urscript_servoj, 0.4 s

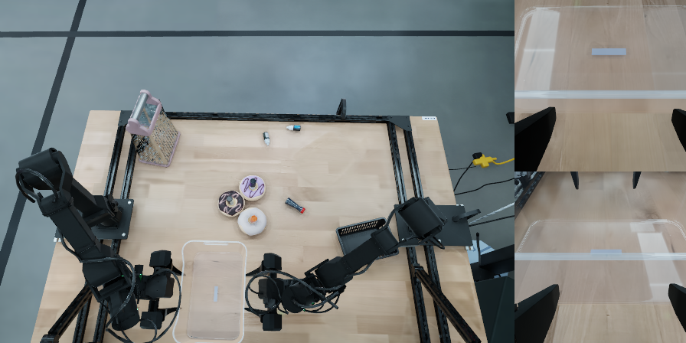R joints 33 125 66 26 28 16, -206 41 51, 1 88 -48, 100 -1 1, 79. L joints -59 87 36 -14 -36 -51, -208 225 55, -1 -68 -74, -100 2 -1, 79. Camera -295 20 1034, 41 0 -91, 1 -100 0
servoj([0.5683, 2.1770, 1.1502, 0.4542, 0.4841, 0.2741]) # right
rq_move(2) # right
servoj([-1.0382, 1.5178, 0.6319, -0.2444, -0.6359, -0.8863]) # left
rq_move(2) # left

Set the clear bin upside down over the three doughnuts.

servoj([0.5546, 2.1207, 1.1764, 0.3914, 0.4682, 0.2656]) # right
rq_move(0) # right
servoj([-1.0163, 1.4725, 0.6875, -0.3241, -0.6349, -0.8678]) # left
rq_move(0) # left
